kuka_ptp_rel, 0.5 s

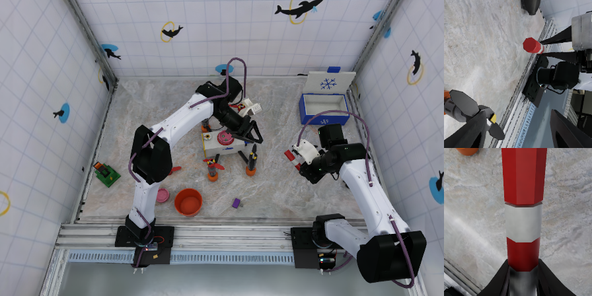R joints 7 60 49 -64 -13 -34, 197 -245 135, 24 24 -94, 67 -74 -2, 20. L joints -38 120 111 -64 53 -5, 279 -77 204, -34 -74 -58, -48 -39 78, 51. Camera -172 14 950, 49 2 -87, 1 -100 -2

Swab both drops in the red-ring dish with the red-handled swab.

R: PTP_REL {A1 -3.74, A2 0.76, A3 1.55, A4 -1.85, A5 -2.88, A6 -11.40}
R: GRIP(0.0)
L: PTP_REL {A1 -2.07, A2 2.80, A3 0.76, A4 4.18, A5 3.38, A6 -9.07}
L: GRIP(50.1)
